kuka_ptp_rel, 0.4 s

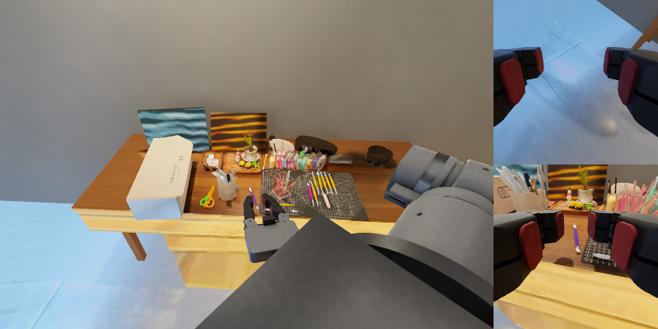R joints 89 -76 27 73 -72 -86 -60, 569 -519 68, 83 -52 -20, -53 -85 -1, 49. L joints -82 -92 107 -96 21 45 -28, 702 411 -63, 73 0 -68, 2 -100 2, 106. Torso joints 569. Base. Head -43 39. Camera 116 -39 789, 57 -53 -63, -68 -73 0

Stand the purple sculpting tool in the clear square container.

R: PTP_REL {A1 1.06, A2 1.89, A3 -0.13, A4 -2.49, A5 0.62, A6 3.17, A7 1.94}
R: GRIP(42.6)
